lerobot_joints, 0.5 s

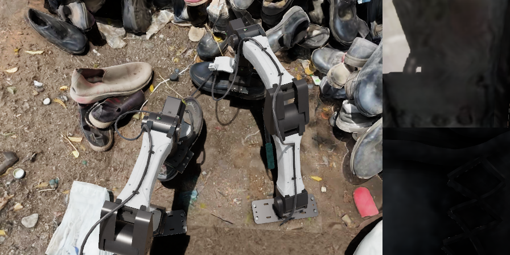R joints 11 132 115 -77 1 -59, 424 -129 50, -7 -3 -100, 93 -35 -6, 90. L joints -21 75 57 -74 0 16, 180 134 108, -5 2 -100, -61 -79 2, 88. Camera -64 93 1063, 33 -4 -94, -12 -99 0
{"right_j1.pos": 10.5, "right_j2.pos": 132.2, "right_j3.pos": 115.1, "right_j4.pos": -77.3, "right_j5.pos": 1.1, "right_j6.pos": -58.7, "right_grip.pos": 91, "left_j1.pos": -21.3, "left_j2.pos": 75.4, "left_j3.pos": 56.7, "left_j4.pos": -74.1, "left_j5.pos": 0.2, "left_j6.pos": 16.0, "left_grip.pos": 90}

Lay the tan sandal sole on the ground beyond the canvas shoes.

{"right_j1.pos": 14.3, "right_j2.pos": 117.0, "right_j3.pos": 98.3, "right_j4.pos": -72.8, "right_j5.pos": 0.0, "right_j6.pos": -55.9, "right_grip.pos": 50, "left_j1.pos": -0.7, "left_j2.pos": 75.0, "left_j3.pos": 68.5, "left_j4.pos": -84.1, "left_j5.pos": 0.1, "left_j6.pos": 21.2, "left_grip.pos": 48}
